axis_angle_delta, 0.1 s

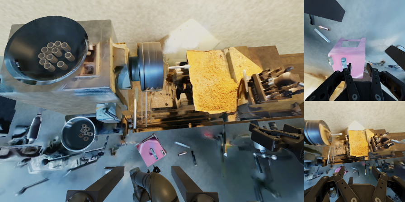R 376 -375 1265, 45 -3 -89, -2 -100 3, 88. L 87 -41 351, 31 13 -94, -53 85 -6, 54. Camera 343 -60 1646, 27 2 -96, 1 -100 -1

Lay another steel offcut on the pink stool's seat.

right gripper: 8.8
left position: -2.9 3.4 1.1; rotation: -1.00 -0.02 0.01 1.6; gripper: 5.4
